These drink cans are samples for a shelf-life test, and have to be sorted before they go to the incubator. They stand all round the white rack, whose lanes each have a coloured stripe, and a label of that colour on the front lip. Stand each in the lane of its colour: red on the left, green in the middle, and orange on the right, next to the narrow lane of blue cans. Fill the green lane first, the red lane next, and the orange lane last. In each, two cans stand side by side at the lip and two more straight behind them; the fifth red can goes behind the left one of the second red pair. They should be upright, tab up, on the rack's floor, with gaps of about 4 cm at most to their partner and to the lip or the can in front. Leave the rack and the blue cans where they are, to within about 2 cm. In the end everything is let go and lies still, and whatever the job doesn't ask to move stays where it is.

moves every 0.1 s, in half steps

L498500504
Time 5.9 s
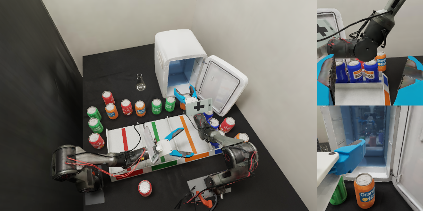C556 R538686409475498597597505525091 L541682322594499534534509406091

L493504521500496503500
L485508542496490505500
L475512562495484509500
L461510583494480512500
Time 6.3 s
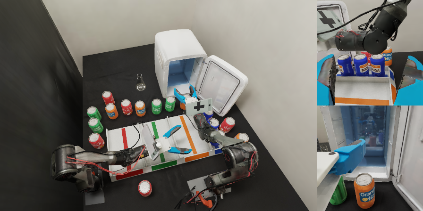C556 R538686409475498597597505525091 L539686329592505539539509408091

L446504603493474513500
L431498620493468513500
L416502626491466515500
L396506634487462515500
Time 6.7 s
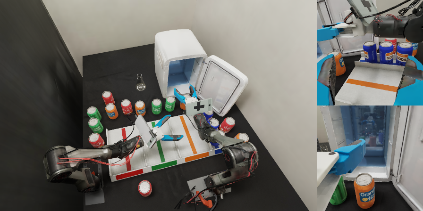C556 R538686409475498597597505525091 L526690349582517554554509416091

L376508634483458518500
L358510627481456518500
L343512617478454517500
L326514602477454516500
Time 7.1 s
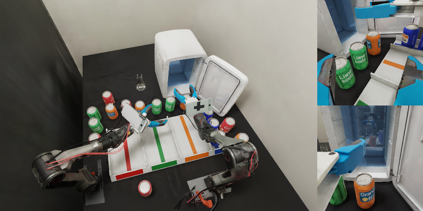C556 R538686409475498597597505525091 L502695370563533570573508432091

L314516583474452515500
L307514564473452514500
L304514541473452514500
L304512518470452510500
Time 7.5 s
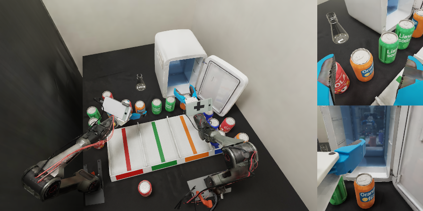C556 R538686409475498597597505525091 L468699381537551578589506454091

L308512494471454508500
L318512474469456506500
L333510455470458503500
L349508440471458502500
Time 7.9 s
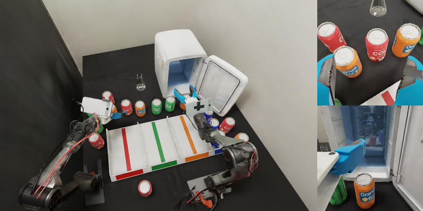C556 R538686409475498597597505525091 L437703377514566574597504478091

L366504429472460499500
L380502421475462497500
L398502417476466496500
L419500418479470496500
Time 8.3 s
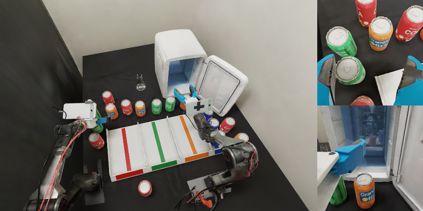C556 R538686409475498597597505525091 L416705364498577564600502500091

L438498424481474495500
L455496432484478495500
L467496442489482496500
L477494454492486496500
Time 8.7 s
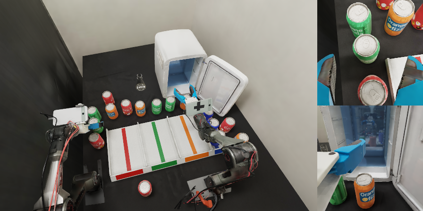C556 R538686409475498597597505525091 L408706353493583556599501512091

L487492470496490498500
L495492484
L498490494
L499488498
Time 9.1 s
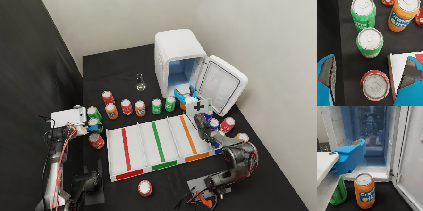C556 R538686409475498597597505525091 L407706350492584554599500515091

L499488498
L499488498
L499492498
L499496498
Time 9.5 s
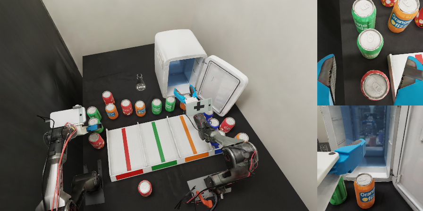C556 R538686409475498597597505525091 L407705350491584554599500516091

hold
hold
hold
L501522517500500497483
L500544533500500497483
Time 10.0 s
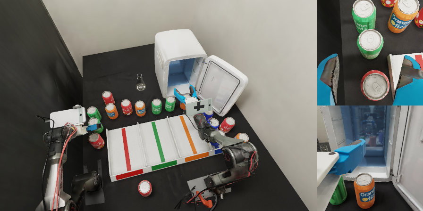C556 R538686409475498597597505525091 L407705351491583555599500516079

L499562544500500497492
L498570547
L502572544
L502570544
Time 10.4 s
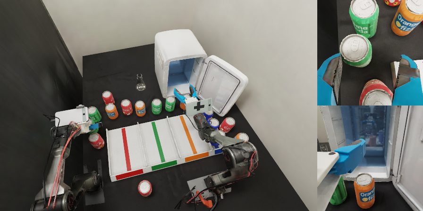C556 R538686409475498597597505525091 L405714358491583555599500516075

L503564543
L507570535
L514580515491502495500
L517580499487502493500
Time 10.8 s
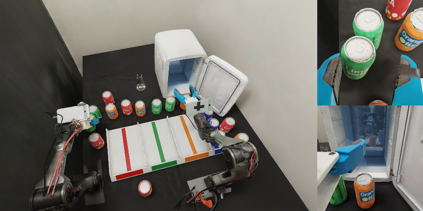C556 R538686409475498597597505525091 L403718366489579560599501516075

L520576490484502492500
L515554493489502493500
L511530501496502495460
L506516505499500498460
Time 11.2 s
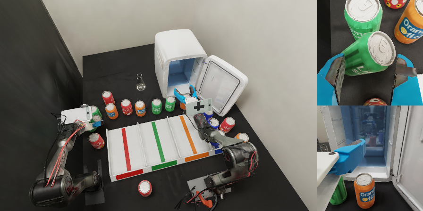C556 R538686409475498597597505525091 L404723367491581557599500515061

L508522497496500498463
L514538482491498495473
L515506491494500495478
L512468506502500496478
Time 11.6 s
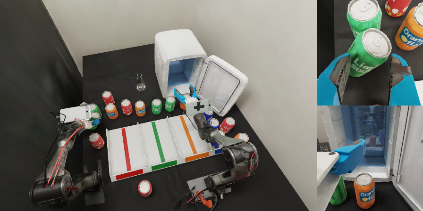C556 R538686409475498597597505525091 L403721368490580559599501516050

L531440501502508496478
L548418496503514498481
L552430495502518499489
L540448497503514500500
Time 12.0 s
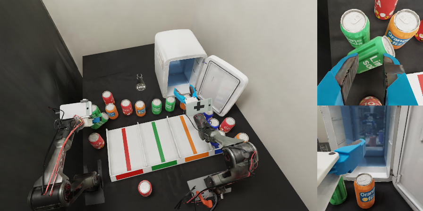C556 R538686409475498597597505525091 L409712367495581559600500510029

L531470494500512500500
L500500500500500500500
L500500500500500500500
L500496503
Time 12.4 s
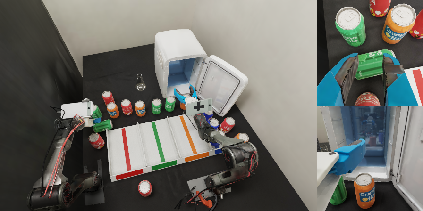C556 R538686409475498597597505525091 L411712366496582557600499508029

L501496504
L498496504
L497494502497488492537
L494494502493474485537
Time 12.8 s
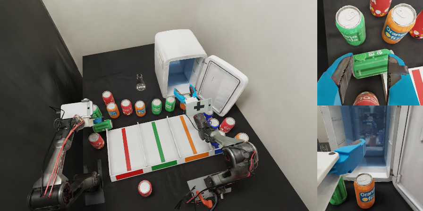C556 R538686409475498597597505525091 L411712365496583556599497511052

L494494502490464480523
L492494503487460480505
L492496503487460480500
L494496502488460479500
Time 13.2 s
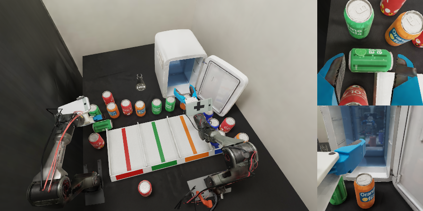C556 R538686409475498597597505525091 L411711365495587548593487534066

L496498501490460480500
L496498501490460480500
L497498502491458482500
L497496502491458482500
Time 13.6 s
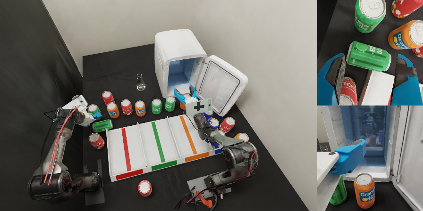C556 R538686409475498597597505525091 L410711364494591541580480556066

L497498502491458482500
L497498502492458481500
L500498503492456481500
L500500503494456482500
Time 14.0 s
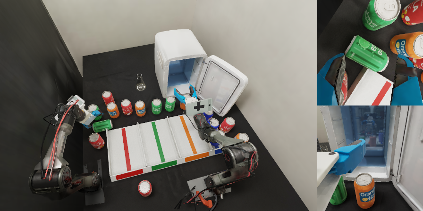C556 R538686409475498597597505525091 L410711364495594535561475575066

L502500503495456481500
L501500504495458481500
L501502504495458481500
L504504505495456481500
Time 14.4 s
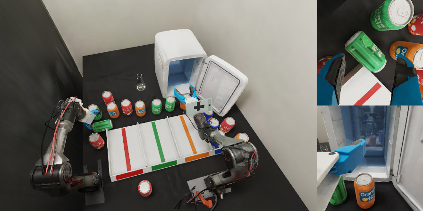C556 R538686409475498597597505525091 L410712363495595530539474588066

L506506505495454481500
L506508505494454479500
L509512505494456479500
L511516507494456479500
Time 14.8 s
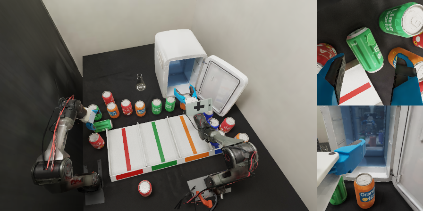C556 R538686409475498597597505525091 L411714363497597525512475596066

L509520505494456479500
L508520507494460482500
L508516507496468485500
L505514506497474490500
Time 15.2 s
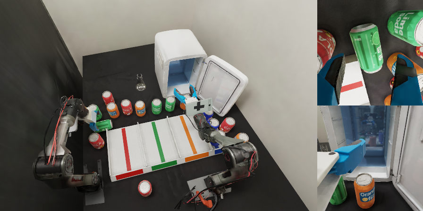C556 R538686409475498597597505525091 L412718363500598521490479597066

L503512508497478490500
L503514508495480491500
L503516508495480491500
L503512508497482492500
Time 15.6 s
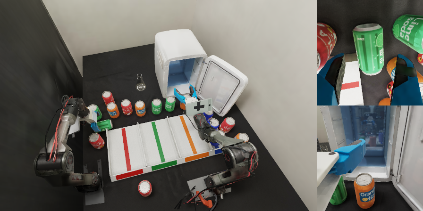C556 R538686409475498597597505525091 L412721362502598518479483596066

L503506508501488494500
L503500510502494496500
L502498509
L502498509
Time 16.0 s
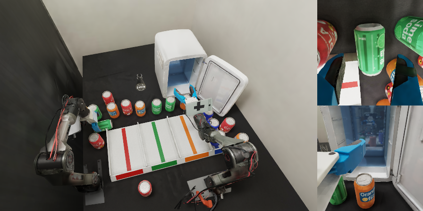C556 R538686409475498597597505525091 L412721362502598517475484596066

L502498509
L502498509
L502498509
L501498507
L499498508
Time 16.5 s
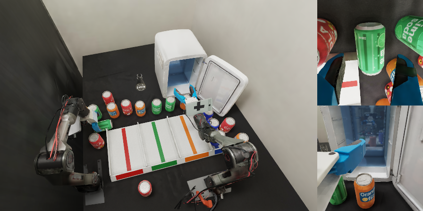C556 R538686409475498597597505525091 L413721363503598517475484595066

L499498508
L499498506
hold
hold
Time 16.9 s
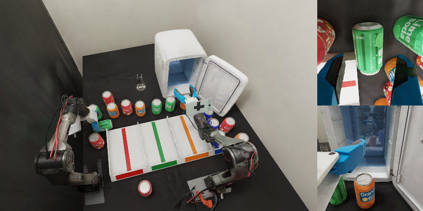C556 R538686409475498597597505525091 L413721363503598518474483595066

hold
L502520506
L503540513
L504560512
L505572506
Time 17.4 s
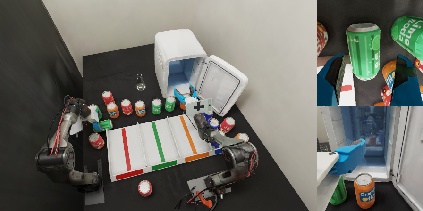C556 R538686409475498597597505525091 L412727366503598520474482595066

L507570502
L508564504
L507550502
L507540499
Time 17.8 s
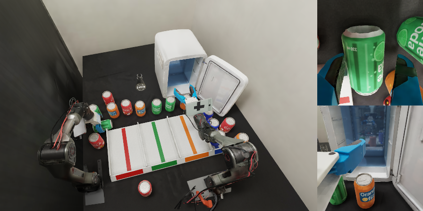C556 R538686409475498597597505525091 L412736367503598519474482595066

L507530499
L506524498
L508516497500502500460
L506510495500500500460
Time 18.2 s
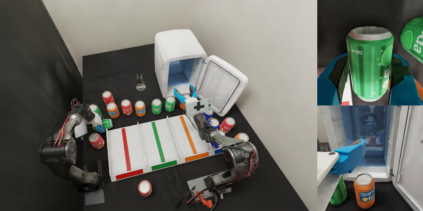C556 R538686409475498597597505525091 L413738368503598519474483595053

L504506499500500500470
L505506496498502501470
L505506496498502501470
L505506496
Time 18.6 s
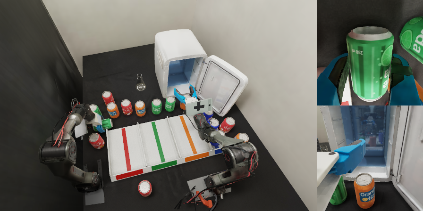C556 R538686409475498597597505525091 L413738368503598519473482595054

L506494498
L503484498
L502464496
L499446496
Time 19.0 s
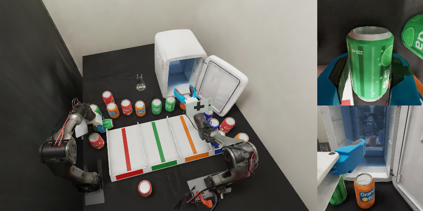C556 R538686409475498597597505525091 L414738367503599517474485595054

L498450501
L496458508506500501490
L496466508508500501490
L495468509508500501490
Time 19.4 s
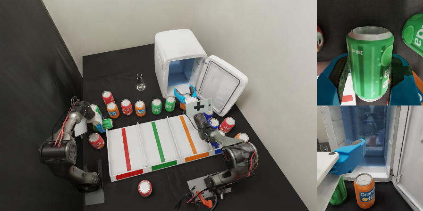C556 R538686409475498597597505525091 L414736366504599515474486596054

L493470508507500502490
L493472508507500502490
L493476508
L495482509
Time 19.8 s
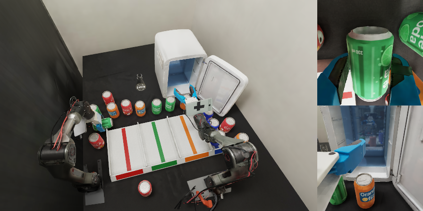C556 R538686409475498597597505525091 L414733367504598518474484595054

L495490506
L495496504
hold
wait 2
L520482497498510501490
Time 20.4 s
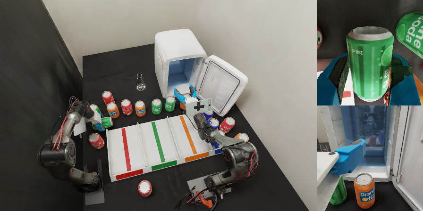C556 R538686409475498597597505525091 L414732367503598518475483595054

L541464491498520501490
L557460486500528503490
L567466486500530500490
L570478486500530500490
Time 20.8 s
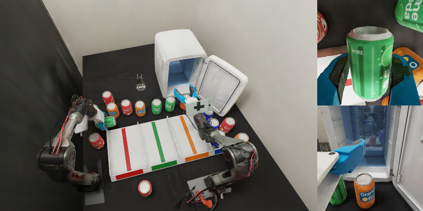C556 R538686409475498597597505525091 L422726366504598518487483598054

L570484486499530498490
L573488486500530497490
L574488488500530497490
L579490487502528496490
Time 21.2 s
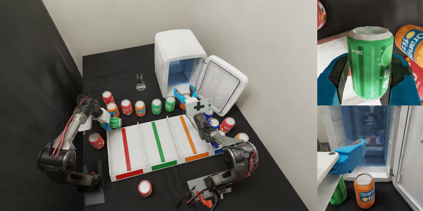C556 R538686409475498597597505525091 L432724364507598517503483598054

L581490488502528496490
L581492488502528496490
L581494488501528494490
L580494486501526494490
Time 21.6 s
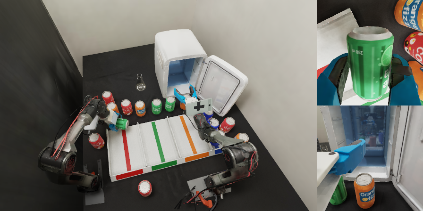C556 R538686409475498597597505525091 L443722362510598517517481597054

L580496486501526494490
L582498485501526494490
L582500485499526496490
L582502485500526497490
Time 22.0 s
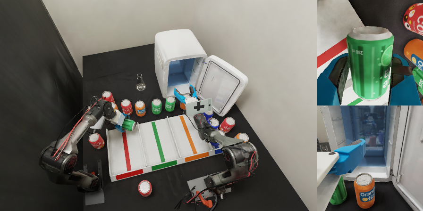C556 R538686409475498597597505525091 L455720361514597518530479593054

L582504485500526497490
L582506485499526496490
L579506487500524497490
L581506488500524497490
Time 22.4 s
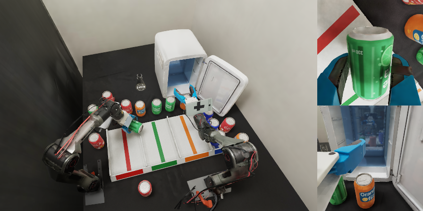C556 R538686409475498597597505525091 L466720358517597516542478588054

L583506486500524497490
L581510488502524496490
L580512486502524496490
L581516488502522496490
